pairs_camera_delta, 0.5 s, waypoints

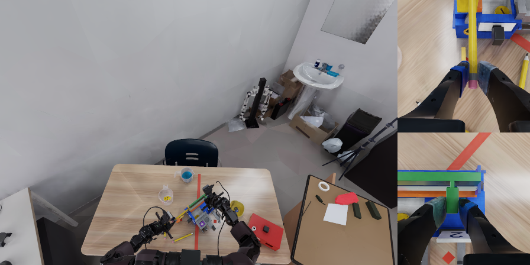R 50 410 1136, -38 17 91, 78 -46 42, 12. L -140 512 1078, 64 1 77, 62 59 -52, 8. Camera 1238, 1 -67 -74

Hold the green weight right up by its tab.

R: position x=+0 y=+0 z=+0 rotation rx=+0.0 ry=+0.2 rz=+0.2 grip=-12 | L: position x=+36 y=-21 z=+19 rotation rx=+0.0 ry=+0.0 rz=+0.0 grip=-8
